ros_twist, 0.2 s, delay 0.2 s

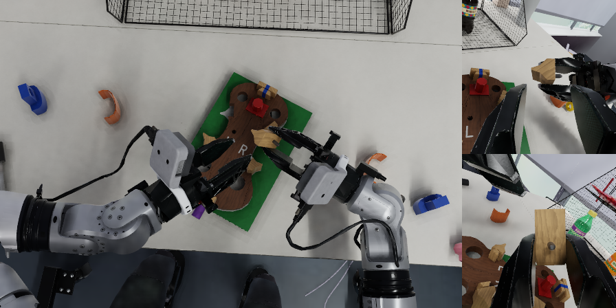R 326 -50 170, 34 94 0, 81 -30 50, 22. L 292 -7 193, 74 -65 -19, -53 -73 44, 34. Camera 144 -33 823, 22 5 -97, 21 -98 0

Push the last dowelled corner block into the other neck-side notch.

right_twist: {linear: {x: 0.000, y: 0.000, z: 0.000}, angular: {x: 0.00, y: 0.00, z: 0.00}}
right_gripper: {position: 0.009}
left_twist: {linear: {x: -0.001, y: 0.002, z: 0.001}, angular: {x: 0.00, y: 0.00, z: 0.00}}
left_gripper: {position: 0.035}
